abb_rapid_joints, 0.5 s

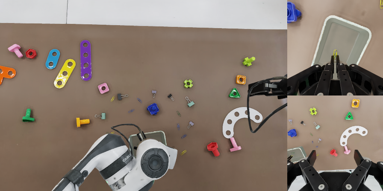R joints 4 -2 0 -96 0 93 10, 539 -356 346, -2 1 -100, -8 -100 -1, 88. L joints -39 9 -15 -122 4 129 8, 362 -19 79, 1 2 -100, -88 -48 -2, 7. Camera 451 16 883, 15 -3 -99, 1 -100 3
T_ROB_R: MoveAbsJ [4.3,-2.2,-0.3,-95.7,0.3,92.7,9.9], vmax, fine, tool0;
T_ROB_R: g_MoveTo 87.6;
T_ROB_L: MoveAbsJ [-39.4,9.0,-15.1,-121.6,4.2,129.5,7.8], vmax, fine, tool0;
T_ROB_L: g_MoveTo 7.1;

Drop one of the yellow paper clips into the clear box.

T_ROB_L: MoveAbsJ [-39.2,11.4,-15.1,-122.7,3.6,133.0,7.3], vmax, fine, tool0;
T_ROB_L: g_MoveTo 0.1;
